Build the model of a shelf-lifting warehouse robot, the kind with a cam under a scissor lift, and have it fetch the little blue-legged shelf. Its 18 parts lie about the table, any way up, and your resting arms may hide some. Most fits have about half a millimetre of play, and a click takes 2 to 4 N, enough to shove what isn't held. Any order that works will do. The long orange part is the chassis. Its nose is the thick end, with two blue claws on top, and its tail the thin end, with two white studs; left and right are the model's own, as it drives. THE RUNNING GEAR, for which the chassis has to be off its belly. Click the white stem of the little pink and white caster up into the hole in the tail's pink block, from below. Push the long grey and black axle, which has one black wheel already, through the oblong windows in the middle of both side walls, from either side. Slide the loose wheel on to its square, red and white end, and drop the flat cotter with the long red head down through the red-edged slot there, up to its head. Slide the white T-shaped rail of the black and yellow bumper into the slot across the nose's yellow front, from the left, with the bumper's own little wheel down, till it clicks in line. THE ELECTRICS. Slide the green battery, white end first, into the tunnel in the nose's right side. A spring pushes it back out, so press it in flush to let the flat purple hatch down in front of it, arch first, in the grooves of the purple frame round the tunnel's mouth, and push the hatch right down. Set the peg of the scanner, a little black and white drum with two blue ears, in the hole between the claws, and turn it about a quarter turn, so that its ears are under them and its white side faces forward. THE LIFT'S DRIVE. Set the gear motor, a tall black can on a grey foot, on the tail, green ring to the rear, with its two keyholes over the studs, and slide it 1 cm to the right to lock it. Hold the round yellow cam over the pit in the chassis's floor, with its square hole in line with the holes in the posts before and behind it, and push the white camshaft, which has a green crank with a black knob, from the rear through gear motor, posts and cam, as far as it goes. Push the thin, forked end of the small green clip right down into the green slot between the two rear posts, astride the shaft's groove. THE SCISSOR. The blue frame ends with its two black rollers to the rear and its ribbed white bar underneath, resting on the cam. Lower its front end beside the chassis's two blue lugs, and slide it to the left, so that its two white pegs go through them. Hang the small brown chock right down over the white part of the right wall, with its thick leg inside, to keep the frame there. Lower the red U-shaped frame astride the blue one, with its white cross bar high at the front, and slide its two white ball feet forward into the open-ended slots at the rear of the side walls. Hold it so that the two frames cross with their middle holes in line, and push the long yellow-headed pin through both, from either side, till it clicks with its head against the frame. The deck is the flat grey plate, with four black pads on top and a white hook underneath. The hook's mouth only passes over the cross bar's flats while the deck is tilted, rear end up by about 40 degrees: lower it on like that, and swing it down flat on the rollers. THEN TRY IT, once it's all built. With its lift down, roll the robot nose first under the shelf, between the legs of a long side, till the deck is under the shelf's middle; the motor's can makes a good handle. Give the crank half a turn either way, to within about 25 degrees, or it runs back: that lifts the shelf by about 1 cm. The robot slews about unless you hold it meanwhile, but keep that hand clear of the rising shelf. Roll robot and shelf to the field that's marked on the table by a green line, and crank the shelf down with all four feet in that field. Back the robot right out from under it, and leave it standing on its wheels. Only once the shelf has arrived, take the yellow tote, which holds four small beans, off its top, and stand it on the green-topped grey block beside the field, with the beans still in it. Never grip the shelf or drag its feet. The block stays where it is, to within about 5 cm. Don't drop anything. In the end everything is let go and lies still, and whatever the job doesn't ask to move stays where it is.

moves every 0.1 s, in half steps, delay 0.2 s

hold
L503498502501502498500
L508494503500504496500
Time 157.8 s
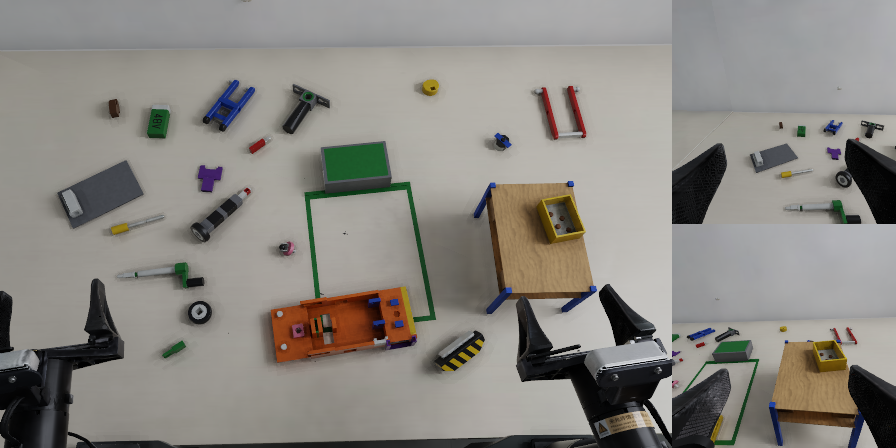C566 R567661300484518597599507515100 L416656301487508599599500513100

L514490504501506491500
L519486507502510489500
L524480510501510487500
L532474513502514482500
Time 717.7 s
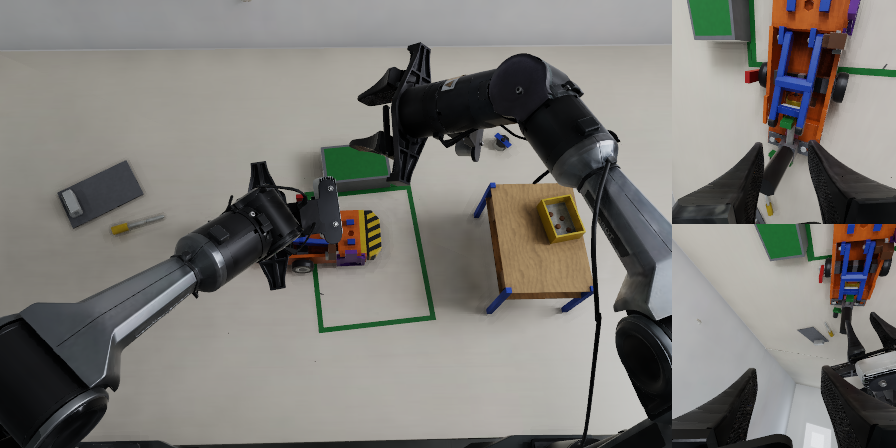C566 R507648352433568531482526405054 L475684333492592537518538409038

L487482513500452477500
L487482513500452477500
L487482513502452478500
L487484513502452478500
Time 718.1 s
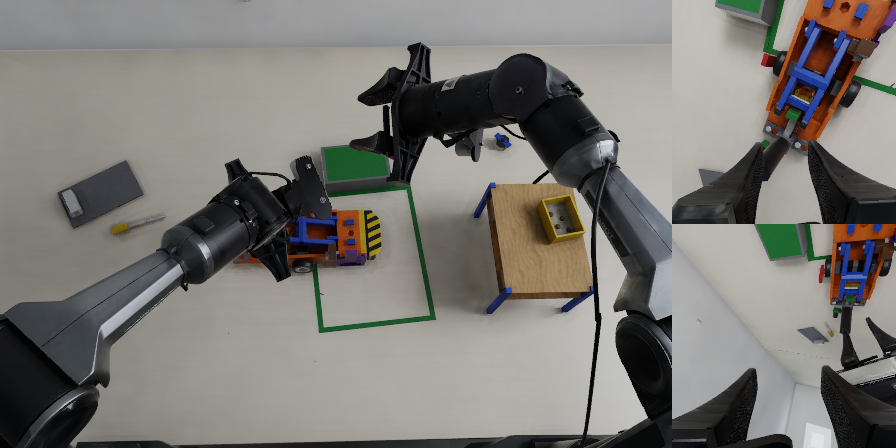C566 R507648352433568531482526405054 L472683333493594535544534417038

L488484512502452478500
L488484512502452478500
L488486512502452478500
L488486512502452478500
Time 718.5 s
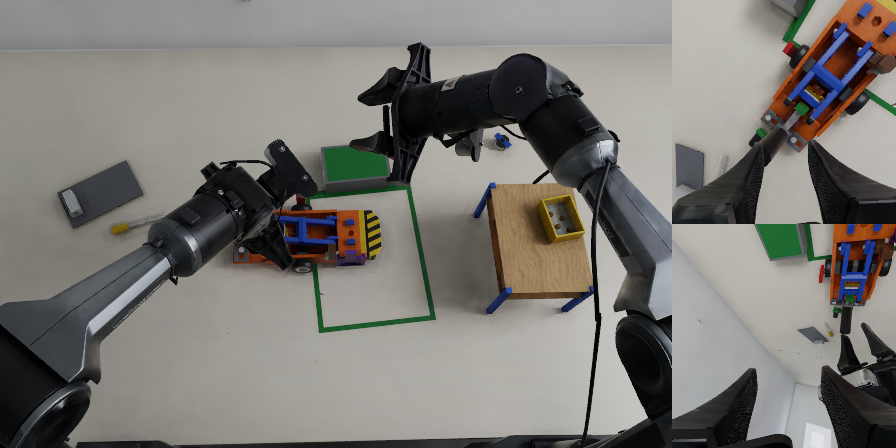C566 R507648352433568531482526405054 L469682334493595532566528431038

L488488512502452478500
L486488510500452477500
L486488510499452478500
L486490510499452478500
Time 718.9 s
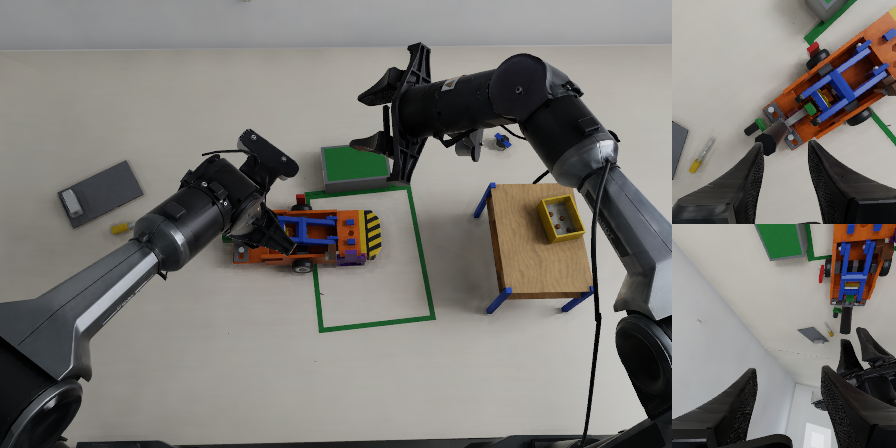C566 R507648352433568531482526405054 L466681334495595530584520449038

L488492509500452481500
L488492509500452481500
L488494509500452481500
L488496509500456481500
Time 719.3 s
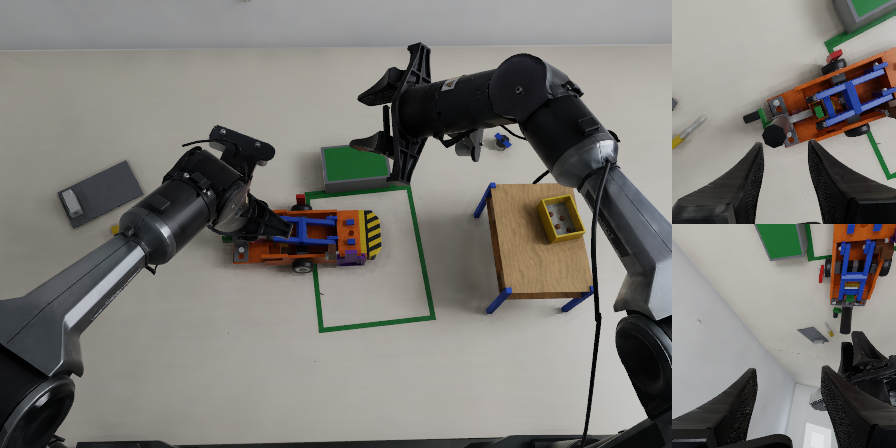C566 R507648352433568531482526405054 L464680334497596527595511472038

L488498509499458483500
L490504508498470487500
L495510509501478491500
L496514510501486494500
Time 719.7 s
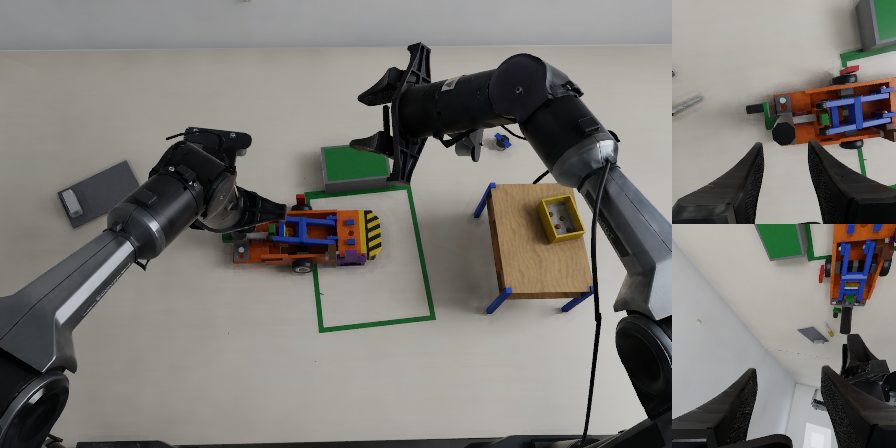C566 R507648352433568531482526405054 L462680334499597525600503494038

L500512512500490496500
L502508513502494497500
L502506513502496497500
L503506514504496498500
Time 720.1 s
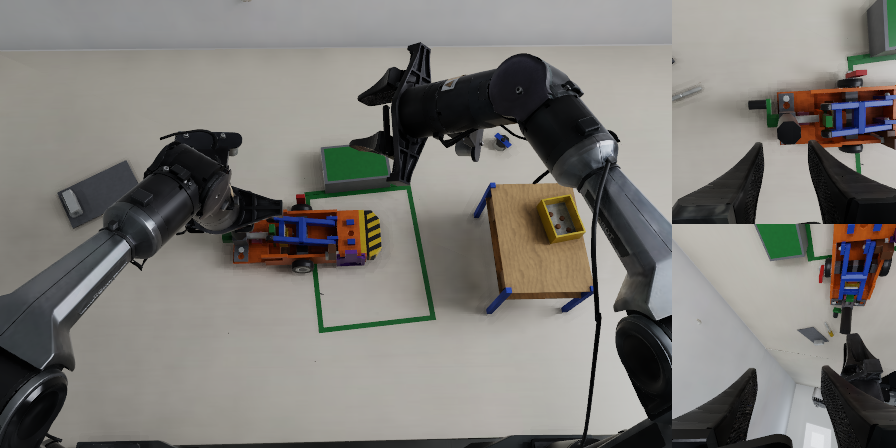C566 R507648352433568531482526405054 L461681334499597524600501501038

L503506514
L503506514
L501506510
L500504507
L500502504
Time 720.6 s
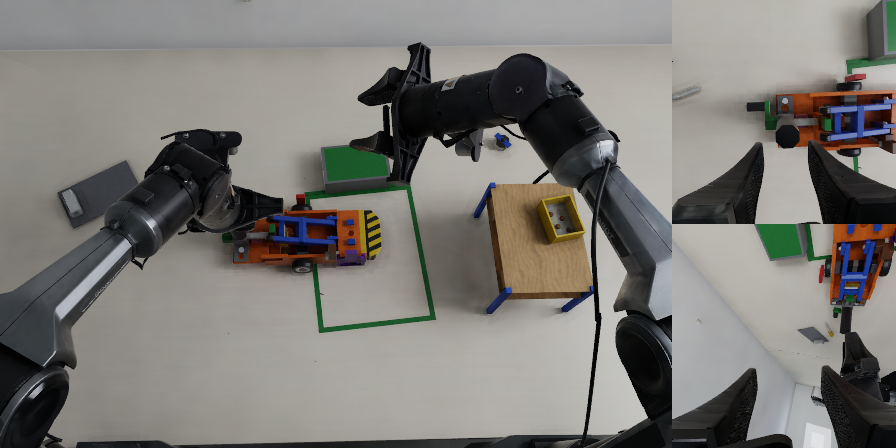C566 R507648352433568531482526405054 L461682335500597525600499502038

hold
hold
hold
L501510503
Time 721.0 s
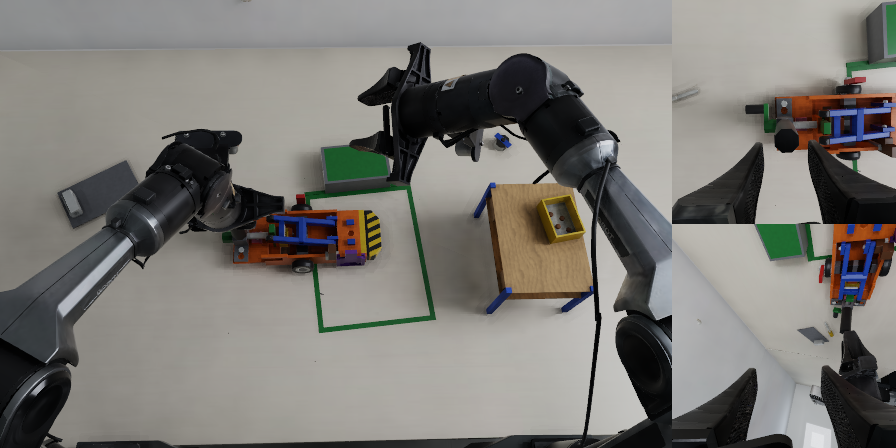C566 R507648352433568531482526405054 L461682335500597525600499503038

L504520505
L504526505
L501520503
L499516502
L498514503
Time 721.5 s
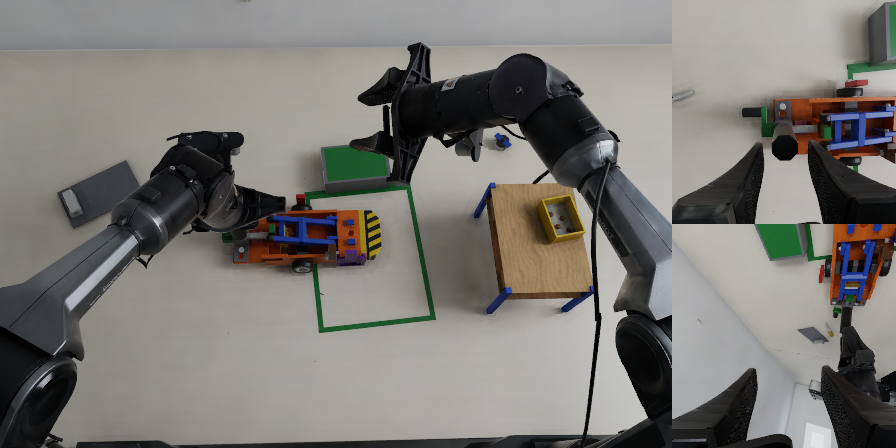C566 R507648352433568531482526405054 L462685336501597526600499504038

L498518503
L496518502
L496516502
L496514502
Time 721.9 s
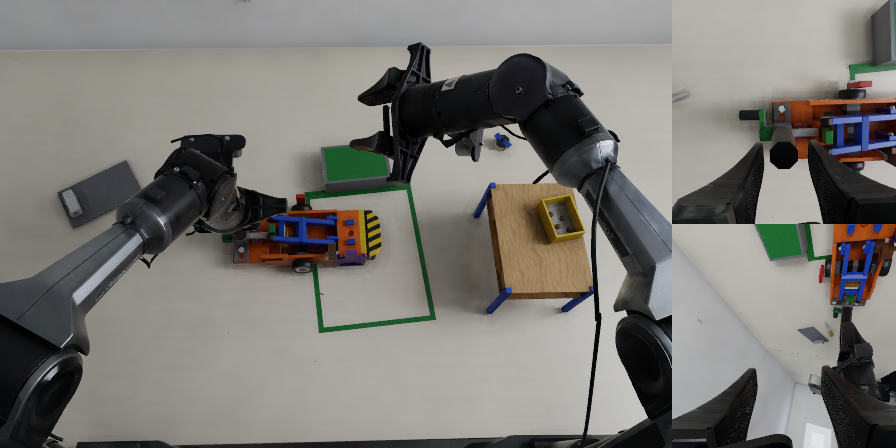C566 R507648352433568531482526405054 L462687337501597526600498503038

L496508502499500502463
L497506501499500502463
L496502500501502503477
L496502500501502503480
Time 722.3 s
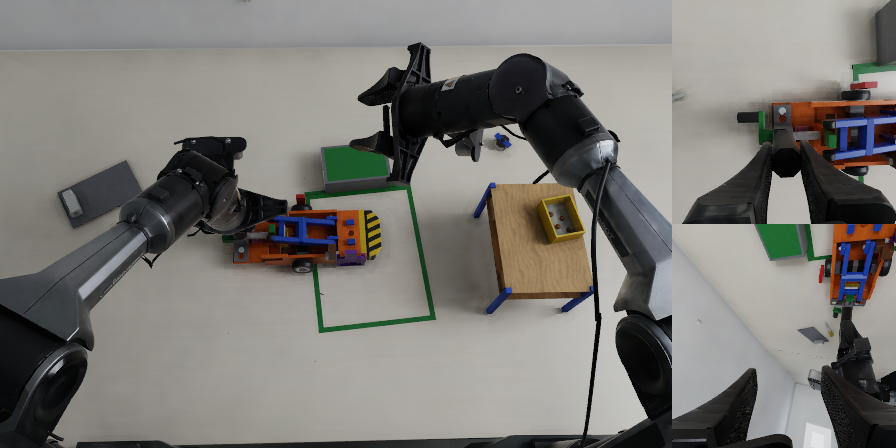C566 R507648352433568531482526405054 L462689337501597525600498504023

L497502498499502502480
L498502499499500502480
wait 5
R509486508505502503500 L501500503500504500490
R518470516509504508500 L503500507500508500490
R533448527518508513500 L506500513500516500490
R541434532523510516500 L509500520500522500490
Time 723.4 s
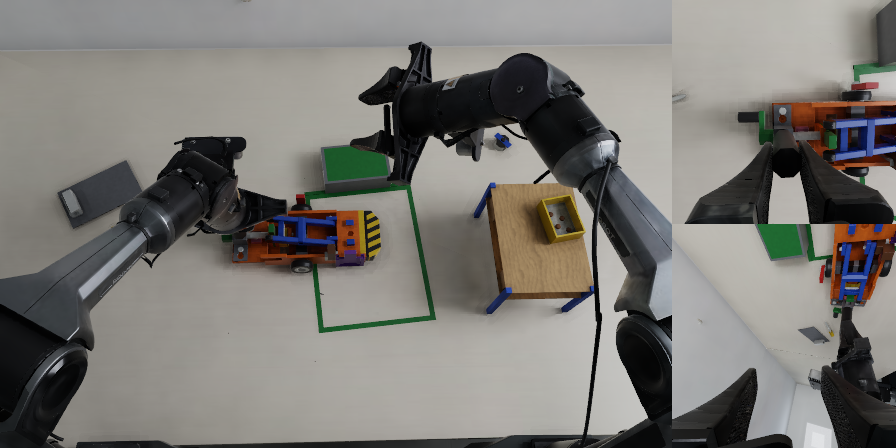C566 R508647353433567532481526405054 L462689338500597526600499503022

R547428531526512516500 L512500522498528499490
R549430528525514513500 L516500524499530497490
R538448521520510510500 L513500517499524497490
R540452520518510509500 L516500519499528497490
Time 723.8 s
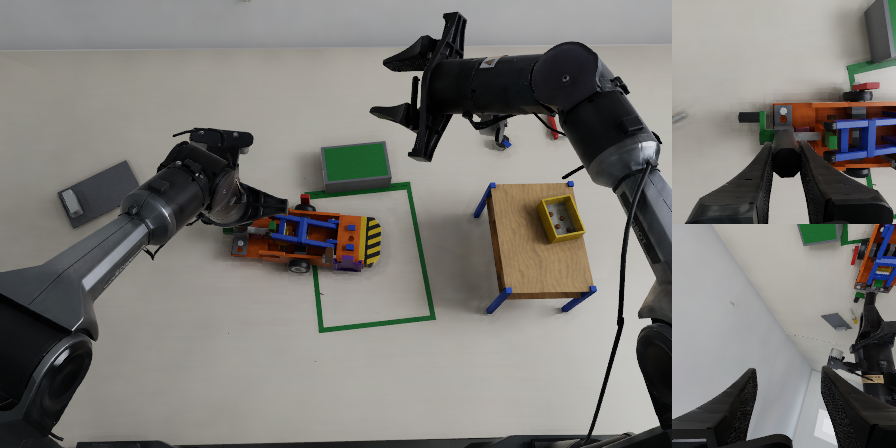C566 R515636358431557544472535411054 L462689341502597526600500490022

R542450519520510510500 L521500523499532497490
R543450517518510509500 L526498526499540497490
R539454513518510509500 L528498527498540499490
R524474508511506505500 L530500523498542499490
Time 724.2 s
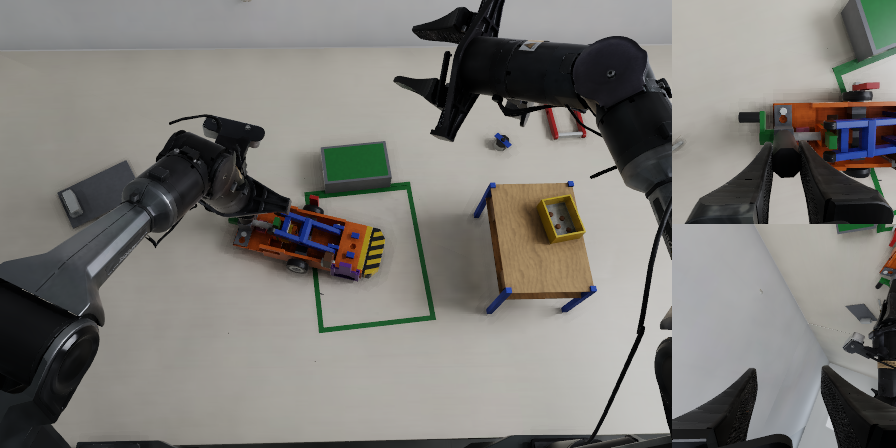C566 R522627362431547555464543417054 L465689344507597525596500473022

R510490504506502501500 L533498523498542499490
L536500518499542497490
R500504500 L540500515498542496490
R500504500 L542500512498542496490
